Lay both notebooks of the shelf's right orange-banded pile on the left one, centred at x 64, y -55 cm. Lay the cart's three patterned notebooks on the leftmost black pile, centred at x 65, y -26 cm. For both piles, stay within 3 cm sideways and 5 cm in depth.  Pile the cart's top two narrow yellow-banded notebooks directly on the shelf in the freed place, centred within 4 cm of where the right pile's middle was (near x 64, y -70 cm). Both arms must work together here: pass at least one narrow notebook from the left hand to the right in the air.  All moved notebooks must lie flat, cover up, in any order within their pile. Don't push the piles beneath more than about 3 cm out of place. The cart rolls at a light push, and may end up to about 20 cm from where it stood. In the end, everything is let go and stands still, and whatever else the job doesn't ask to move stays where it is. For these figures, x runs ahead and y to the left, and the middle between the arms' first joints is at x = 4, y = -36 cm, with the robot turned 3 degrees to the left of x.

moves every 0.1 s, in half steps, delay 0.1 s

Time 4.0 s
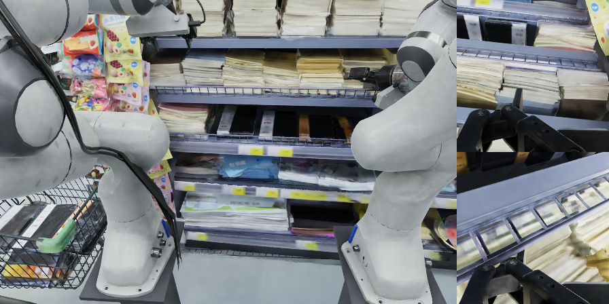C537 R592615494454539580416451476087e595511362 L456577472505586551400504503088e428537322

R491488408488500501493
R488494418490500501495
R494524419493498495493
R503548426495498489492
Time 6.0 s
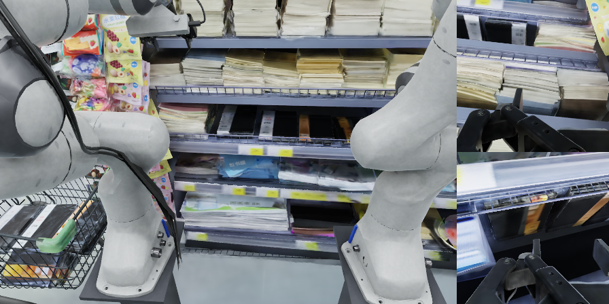C537 R606649476475561575405470493060e595510378 L456577472505586551400504503088e428537322

R532520522505512491500
R528518521505510491500
R526518521505510491500
R526518519503510492500
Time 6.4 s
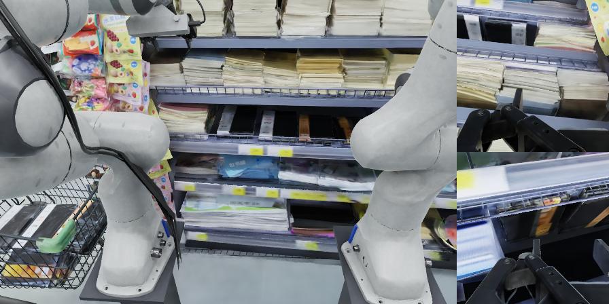C537 R608652476480562576404472498060e595510382 L456577472505586551400504503088e428537322

R522514519503508492500
R516508518505504493500
R512504518505502493500
R510502515505502495500
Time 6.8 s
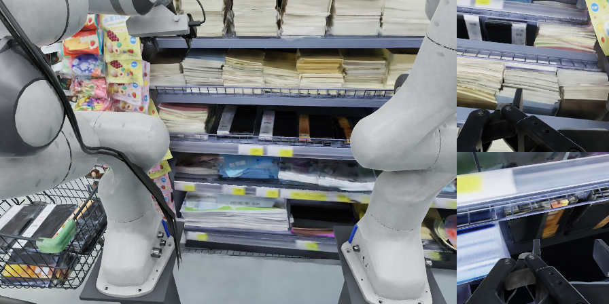C537 R610654477483563576404473501060e594511385 L456577472505586551400504503088e428537322

R510502515507502495500
R510502515507502495500
R509502511505502495500
R509502507
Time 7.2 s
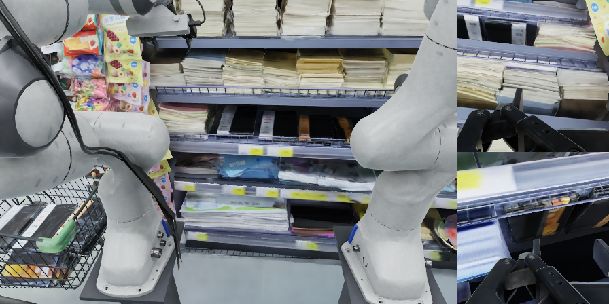C537 R610653478484562577404474501060e594511386 L456577472505586551400504503088e428537322

R508500503
R506498501
R504498498
hold
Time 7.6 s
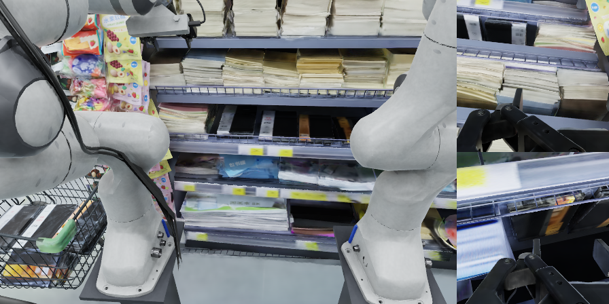C537 R611654479485561578403476501060e594511388 L456577472505586551400504503088e428537322

hold
hold
R496498500
R496498500
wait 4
R496500500e500500500
R492506501e499502506
R488514503e498504518
R483526506498498498500e496506534
R479538508496496496500e488510551
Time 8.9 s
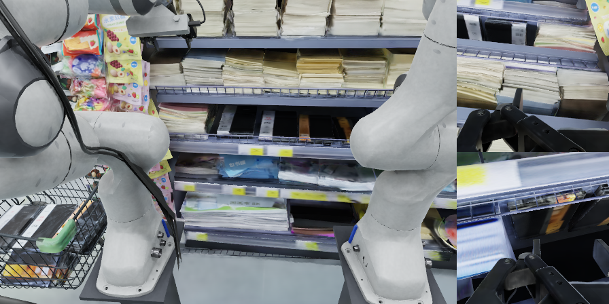C537 R611654480486561578403475501060e594511389 L456577472505586551400504503088e428537322

R479546510495496493500e480514564
R486550514493494489500e469516575
R495546522496494483500e452520579
R509538529497494477500e438522577
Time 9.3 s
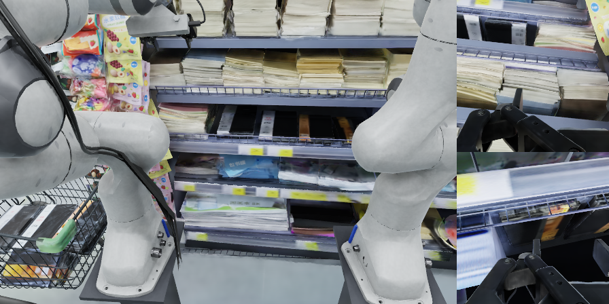C537 R607658480486562577403477500060e592512394 L456577472505586551400504503088e428537322

R518526536499494472500e425522572
R525514543504494470500e418522561
R529500546506494468500e418520549
R531492546508494471500e421520537
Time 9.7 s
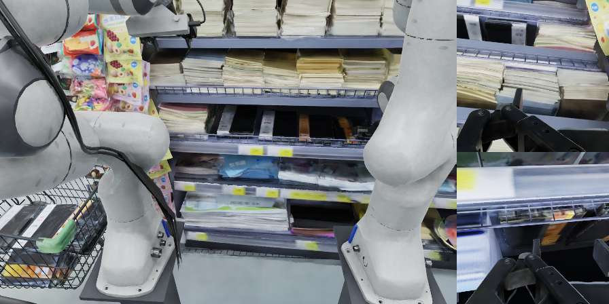C537 R607661484490562578401486498060e585514401 L456577472505586551400504503088e428537322

R528486540507494475500e430516526
R524486533506496481500e446514518
R519490522504498484500e462510512
R516492514503498488500
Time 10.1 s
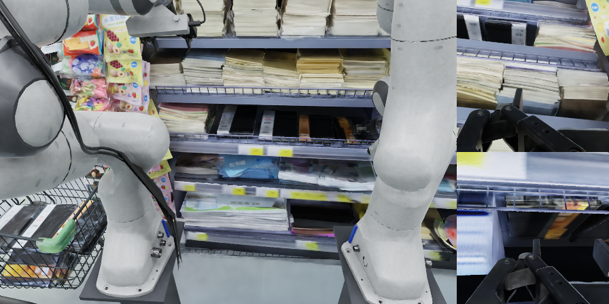C537 R609660488493561579400495495060e578516404 L456577472505586551400504503088e428537322

R515494510501498492500
R515494510501500494500
R513494510
R513494510
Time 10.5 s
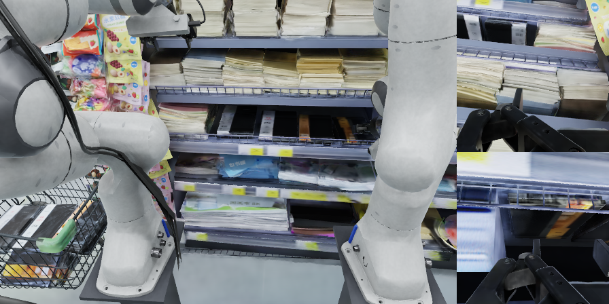C537 R609660489495561579400498495060e576516405 L456577472505586551400504503088e428537322

R509494507
R505498505
hold
hold
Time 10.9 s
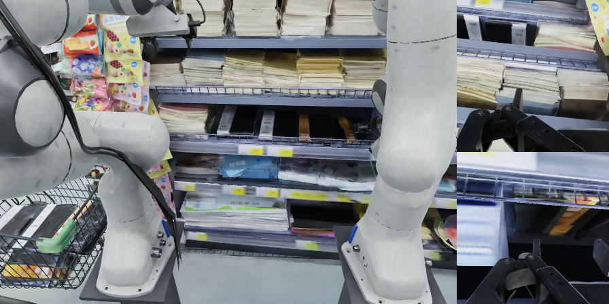C537 R611659490496560580400500495060e575517405 L456577472505586551400504503088e428537322

hold
L517524508498500504488
L533548514495498507488
L550570522493498511491
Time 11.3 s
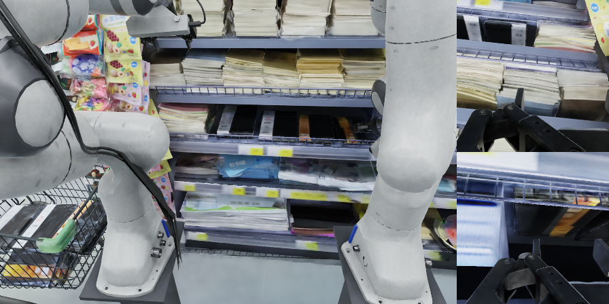C537 R611659490496560580400500495060e574517406 L457578472504586551400503504080e429537322

Re461510505 L548562524493496509500
Re451514508 L551566528493496509488
L555568533491496507488
R494506497 L559576533491496509490
